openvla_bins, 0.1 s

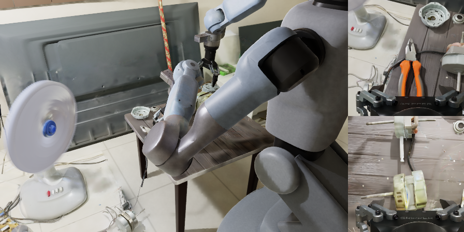R 157 -158 1431, -7 88 47, -54 -43 72, 103. L -46 32 1232, -31 60 74, 70 -38 61, 103. Camera 1196, 0 -85 -53

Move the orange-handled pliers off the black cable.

128 128 128 128 128 128 255 125 132 132 128 127 128 190
